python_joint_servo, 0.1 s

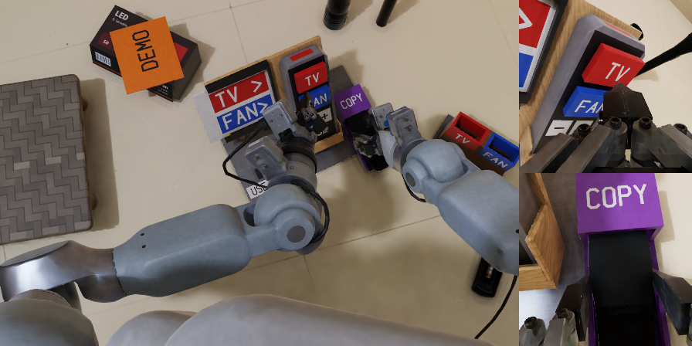R joints -24 58 -52 65 59 -20 5, 532 -104 33, 45 32 -83, 59 -81 0, 51. L joints 51 -68 29 -102 -69 -29 -60, 497 34 245, 86 1 -51, 38 -68 63, 0. Camera 101 41 1190, 24 5 -97, 20 -98 0
right.servo_j([-0.420, 1.017, -0.908, 1.138, 1.025, -0.353, 0.079])
right.gripper.move(0.051)
left.servo_j([0.897, -1.181, 0.507, -1.778, -1.199, -0.501, -1.044])
left.gripper.move(0.000)

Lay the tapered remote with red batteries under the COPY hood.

right.servo_j([-0.400, 1.058, -0.907, 1.083, 1.027, -0.362, 0.063])
right.gripper.move(0.009)
